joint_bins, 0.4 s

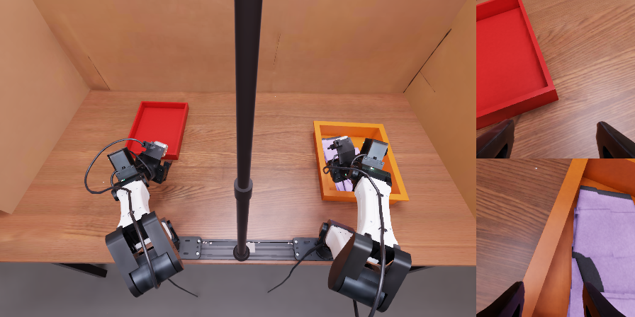R joints -23 52 33 -32 -20 -36, 256 -298 142, 68 7 -73, 28 -95 16, 39. L joints 31 56 23 -12 36 42, 272 299 125, 80 -22 -56, -36 -92 -16, 55. Camera -190 30 845, 55 0 -84, 1 -100 0

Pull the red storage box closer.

132 187 179 81 150 101 106 123 179 178 78 113 193 152
